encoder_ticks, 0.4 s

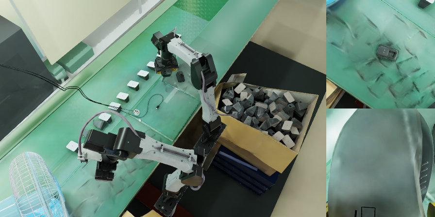R joints -19 113 102 -73 3 23, 377 -312 134, 9 -8 -99, -67 -74 0, 65. L joints 26 75 98 -84 -1 -9, 244 288 312, 42 22 -88, 56 -83 6, 93. Camera -103 396 1167, 30 -42 -86, -82 -57 0
1830,3339,3211,1221,2084,2309,65,2340,2904,3158,1091,2042,1942,93

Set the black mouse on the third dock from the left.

1824,3342,3226,1219,2088,2301,59,2340,2904,3158,1091,2042,1942,94
